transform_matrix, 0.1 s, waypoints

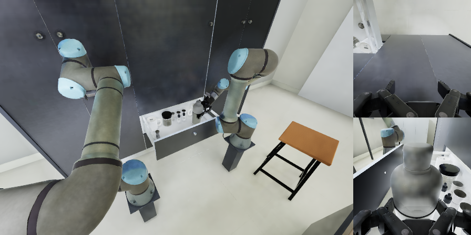R 330 -217 122, -15 85 -50, 99 17 0, 87. L 381 441 433, 49 0 -87, 0 100 0, 88. Camera -400 377 821, 68 -37 -63, -48 -88 0
right matrix: -0.088 0.985 -0.146 0.330 0.491 0.170 0.854 -0.217 0.866 0.004 -0.499 0.122; gripper: 0.087
left matrix: -0.870 0.002 0.492 0.381 0.000 1.000 -0.003 0.441 -0.492 -0.003 -0.870 0.433; gripper: 0.088

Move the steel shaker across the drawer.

right matrix: -0.083 0.985 -0.148 0.329 0.489 0.170 0.856 -0.213 0.868 -0.002 -0.496 0.119; gripper: 0.045
